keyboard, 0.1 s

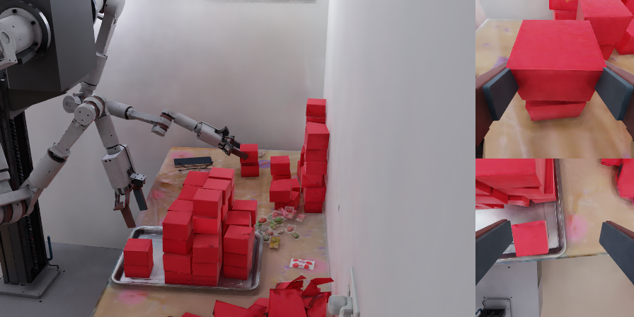R -255 782 1360, 25 97 -4, -21 2 -98, 78. L 28 905 2056, 88 47 -3, -3 0 -100, 58. Camera 990, 0 41 91, 100 0 0

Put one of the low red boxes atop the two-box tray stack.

L> a1 r22 x4
